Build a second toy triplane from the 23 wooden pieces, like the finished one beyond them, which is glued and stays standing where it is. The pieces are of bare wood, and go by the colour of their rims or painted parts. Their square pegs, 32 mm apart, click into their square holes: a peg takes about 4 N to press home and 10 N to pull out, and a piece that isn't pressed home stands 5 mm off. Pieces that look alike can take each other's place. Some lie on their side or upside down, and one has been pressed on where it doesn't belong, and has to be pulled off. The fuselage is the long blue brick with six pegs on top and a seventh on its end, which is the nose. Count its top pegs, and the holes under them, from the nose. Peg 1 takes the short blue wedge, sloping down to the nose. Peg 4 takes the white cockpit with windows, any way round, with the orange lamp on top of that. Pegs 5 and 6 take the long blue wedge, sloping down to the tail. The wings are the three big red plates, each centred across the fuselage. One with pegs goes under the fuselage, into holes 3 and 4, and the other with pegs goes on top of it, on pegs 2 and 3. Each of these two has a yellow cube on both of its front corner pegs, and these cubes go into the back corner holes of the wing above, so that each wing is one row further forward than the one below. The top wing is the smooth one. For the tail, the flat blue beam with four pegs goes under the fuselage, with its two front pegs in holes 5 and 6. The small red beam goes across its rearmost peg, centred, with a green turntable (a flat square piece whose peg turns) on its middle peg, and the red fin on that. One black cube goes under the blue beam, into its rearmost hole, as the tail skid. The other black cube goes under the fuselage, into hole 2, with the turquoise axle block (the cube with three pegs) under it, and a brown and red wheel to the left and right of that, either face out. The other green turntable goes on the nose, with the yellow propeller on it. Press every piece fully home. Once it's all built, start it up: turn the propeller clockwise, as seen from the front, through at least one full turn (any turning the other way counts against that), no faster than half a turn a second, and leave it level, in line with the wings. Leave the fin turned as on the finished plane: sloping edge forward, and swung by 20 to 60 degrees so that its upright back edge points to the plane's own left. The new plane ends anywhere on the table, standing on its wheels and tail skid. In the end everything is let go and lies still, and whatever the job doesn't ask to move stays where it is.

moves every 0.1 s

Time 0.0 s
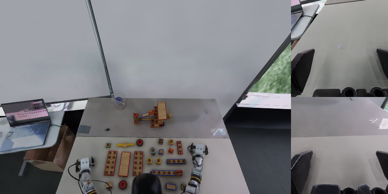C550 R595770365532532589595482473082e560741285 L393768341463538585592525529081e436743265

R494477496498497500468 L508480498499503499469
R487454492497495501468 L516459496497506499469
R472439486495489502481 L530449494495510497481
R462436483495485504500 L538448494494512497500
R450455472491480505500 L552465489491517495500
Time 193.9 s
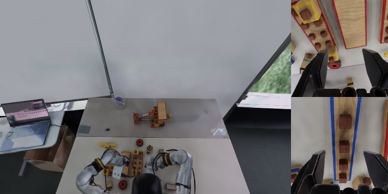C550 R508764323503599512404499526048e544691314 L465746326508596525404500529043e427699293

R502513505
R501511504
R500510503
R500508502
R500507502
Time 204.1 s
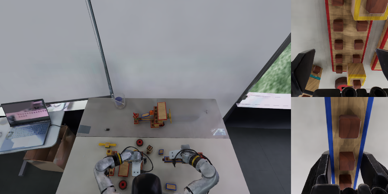C550 R560757333514599501502498600031e570689296 L485763331502599513400502503079e443709308

L497517504
L497514503
L499512502
L498511502
L498510502
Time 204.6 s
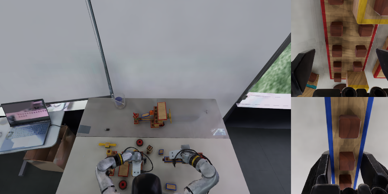C550 R560757332514599501502498600031e570689296 L484768332502599513400501502079e444711308

L498510501
L499510501
L499508500
L498505501
L498503500500500501460
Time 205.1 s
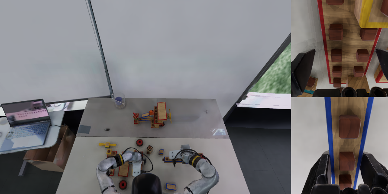C550 R560757332514599501502498600031e570689296 L484771332501599513400501502073e444712308

L498503500500500501460
L499502499500500501460
L499502499500501500460
L499502499500501500460
L499502499500501500460
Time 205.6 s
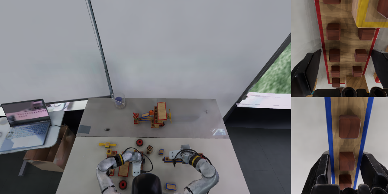C550 R560757332514599501502498600031e570689296 L484771332501599513400501503063e444712308

L499502499
L499502499
L499502499
L499502499
L499502499
L499502499
L499502499
L499502499
L499502499
L499502500
L499502499
L499502499
L499502499
L499489500
L500477500
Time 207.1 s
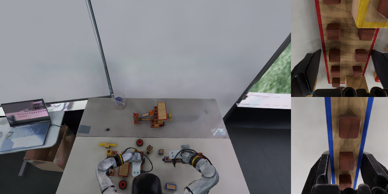C550 R560757332514599501502498600031e570689296 L484771332501599514400501503063e444712308

L506457497500498500490
L516444493501496498490
L532454481501488498490
L545468470500482498490e530480512
L544506469499481498490e538495512
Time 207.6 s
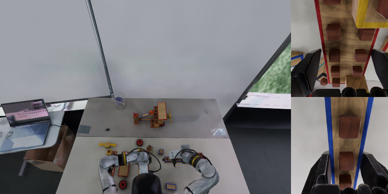C550 R560757333514599501502498600031e570689296 L496753326501599516400502492063e450705311

L531536476499482501490
L516547487499488501490
L506536500502492501490
L498518507503495501490
L500506505e503497501
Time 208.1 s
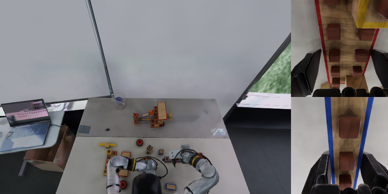C550 R560757333514599501502498600031e570689296 L502768320497599513402500479063e459711313

L500499504e502493501
L500499502
hold
L501498501
L501498501
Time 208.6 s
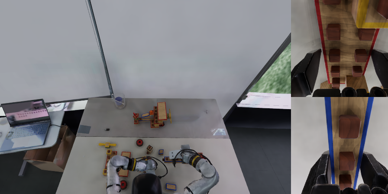C550 R560757333514599501502498600031e570689296 L502768321497599514402500478063e459710314

hold
hold
hold
hold
L500503501
L500506501500501499490
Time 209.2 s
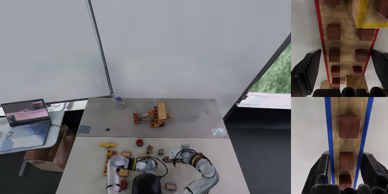C550 R560757333514599501502498600031e570689296 L503768321497599514403500478063e460709314

L500507501
L499508500
L498508501
L499506500
L499504499
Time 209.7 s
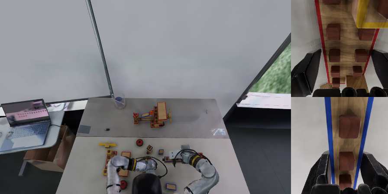C550 R560757333514599501502498600031e570689296 L503770322498599514402501478063e459710314

L500502499
hold
hold
hold
hold
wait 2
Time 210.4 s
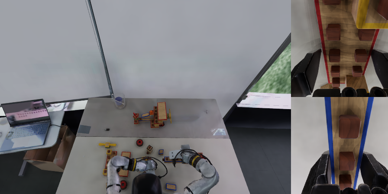C550 R560757333514599501502498600031e570689296 L503771322498599514402501479063e460711314

hold
L499501500500500500515
L499501500500500500515
L499501500500500500513
hold
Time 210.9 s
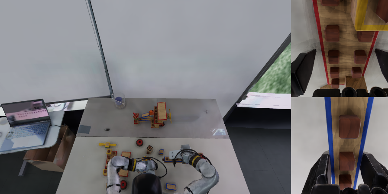C550 R560757333514599501502498600031e570689296 L502771321498599514402501479077e459711313

hold
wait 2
L498487500
L496474500
R480501497499497500490 L483460502500501499500
R461502495499495500490 L470455503499503499500
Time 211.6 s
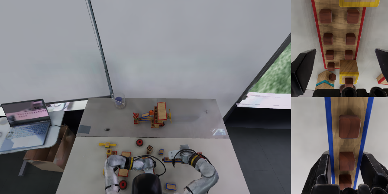C550 R559757333515599501501498600031e570689297 L500764323498599516402502479077e456706313

R446502492499493501490 L455459506498505500500
R446501492500495501490 L453467503497509500500e455467477
R447501491499495501490 L448479505498509500500e457475471
R448500491499495500490 L445489505497510500500
R449501491499495500490 L442499506496510500500
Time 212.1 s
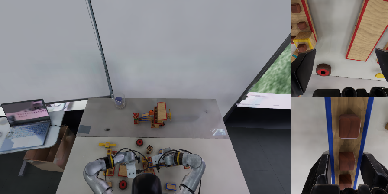C550 R531759328513599501486501599031e556691309 L473750327499599516401501486077e434694300

R449501491499495500490 L440501510498510500500
R453503492499496500490 L439504511498509501500
R456505494500497500490 L438506512498509501500
R470511496 L437511512498508501500
R483516498 L436513513499507501500
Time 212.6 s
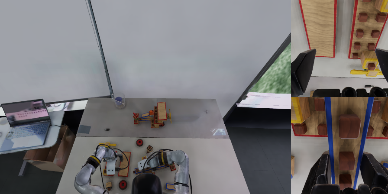C550 R512762323513599501477502597031e540696316 L446753331502599514400502500077e427695291

R495511500 L457508509500504501500
R499504501 L477502505
L495499502
L498499501
hold
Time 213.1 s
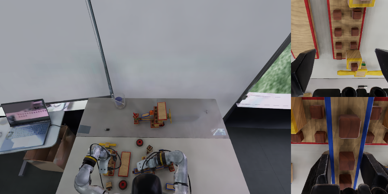C550 R511764324513599502479501598031e539698316 L438754332501599514400500503077e426696291

hold
hold
hold
hold
hold
R501499500499500499490
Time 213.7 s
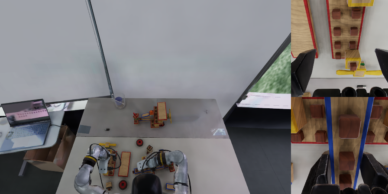C550 R511764323513599502479501598031e539698316 L438754332501599515400501502077e426696291

R501500499499501498490
hold
hold
hold
R500502500
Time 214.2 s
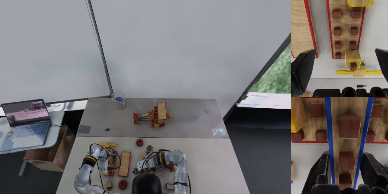C550 R511764323515599501480502598031e538698316 L438754332501599514400501502077e426696291

R500502500
R500503500
R500503499
R500502499
R500502499
R501502498499500499490
R501502498e497497500
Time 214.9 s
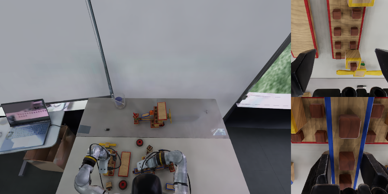C550 R511765323515599501480502598031e538698316 L438754332501599514400501502077e426696291

R501502499
R501502499
R501502499
R501502499
R501502499
R501502499
R501501499
R501502499
R501502499
R501502499
R501502499
R501501499
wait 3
R500500500
R500499500
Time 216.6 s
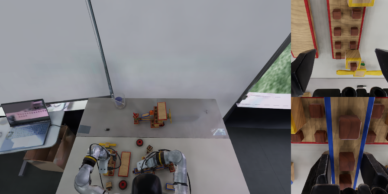C550 R511765323515599500480503598031e537698316 L438754332501599514400501502077e426696291

R500498500
hold
R500500500500499499490
hold
R500501500
R500502499
